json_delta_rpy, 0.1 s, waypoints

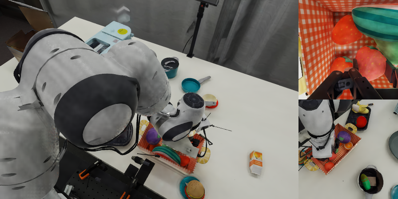R 447 -223 62, -1 -2 -100, -1 100 -2, 45. Camera 72 -255 871, 53 28 -80, 47 -89 0

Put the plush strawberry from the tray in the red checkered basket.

{"arm": {"position": {"x": 13.2, "y": 3.9, "z": -10.3}, "rotation": {"roll": 0.8, "pitch": -0.5, "yaw": 0.0}, "grip": 0.05}}
